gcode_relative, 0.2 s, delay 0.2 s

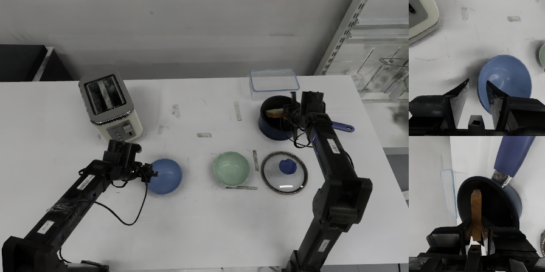R 538 -336 97, 67 8 -74, -73 -9 -67, 14. L 333 179 51, 34 -30 -89, -27 -94 22, 37. Camera -1 -21 862, 51 -1 -86, -2 -100 0

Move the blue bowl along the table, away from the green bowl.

T1 G91 G1 X0.0 Y-0.1 Z0.4 A0.0 B0.0 C0.0 S11.3
T2 G91 G1 X-0.6 Y0.0 Z0.3 A0.0 B0.0 C0.0 S37.0
